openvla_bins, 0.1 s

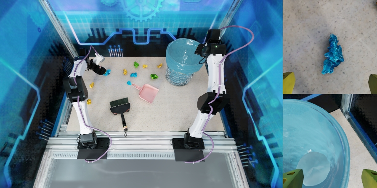R 393 -256 875, 27 -21 94, 89 42 -17, 59. L -321 -202 1111, 35 1 94, 78 55 -29, 76. Camera 967, -1 -50 -87

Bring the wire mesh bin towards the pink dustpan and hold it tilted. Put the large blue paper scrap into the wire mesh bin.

129 127 129 128 128 129 159 128 127 128 128 128 129 207
